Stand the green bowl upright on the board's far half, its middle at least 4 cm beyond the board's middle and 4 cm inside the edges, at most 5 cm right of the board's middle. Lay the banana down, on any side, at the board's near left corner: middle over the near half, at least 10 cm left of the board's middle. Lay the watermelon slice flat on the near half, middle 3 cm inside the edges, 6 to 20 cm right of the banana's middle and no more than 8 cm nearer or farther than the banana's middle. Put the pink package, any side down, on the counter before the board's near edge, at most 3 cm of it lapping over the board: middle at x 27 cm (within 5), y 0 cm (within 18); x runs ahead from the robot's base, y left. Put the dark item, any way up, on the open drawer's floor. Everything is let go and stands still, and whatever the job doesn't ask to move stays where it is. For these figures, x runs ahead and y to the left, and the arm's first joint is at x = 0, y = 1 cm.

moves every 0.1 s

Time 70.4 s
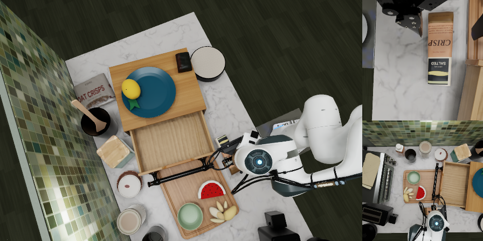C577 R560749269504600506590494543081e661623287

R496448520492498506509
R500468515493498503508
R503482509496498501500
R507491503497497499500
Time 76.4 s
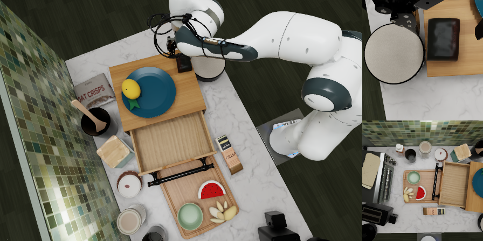C577 R502732381500600499598500520090e598629314

hold
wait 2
R500514500
R500529499
R499539498
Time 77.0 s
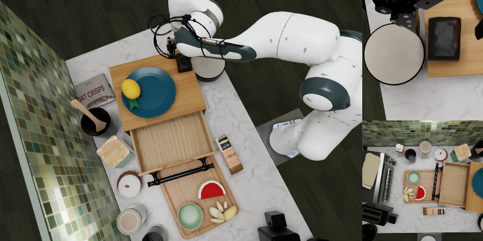C577 R503735381501600499598499520090e597629315

R498540499
R499536500
R499527500
R500519500
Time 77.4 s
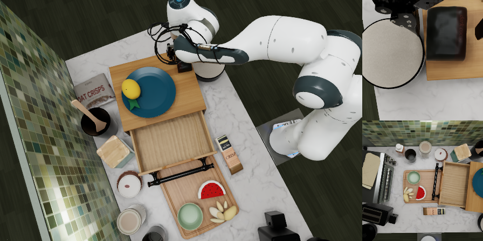C577 R502745381502600498598498520090e594632317

R500512500502500503500
R500508500502500503500
R500506500502501502460
R501504500501501502460
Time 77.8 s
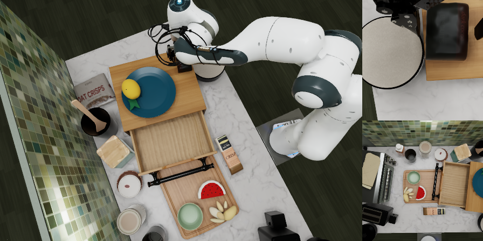C577 R502747381502600498598498520083e594632317

R500503500501500502460
R500503500501500502460
R500503499501500502460
R500503499501500502460
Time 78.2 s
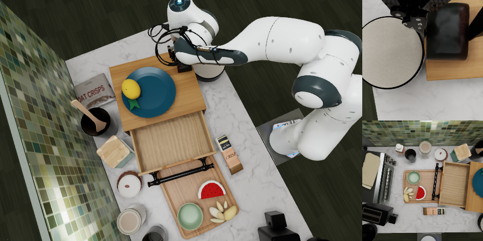C577 R502747381502600499598498519069e594632317

R500503499501500502460
R500503499
R500503499
R500503499
R500503499
R501498499
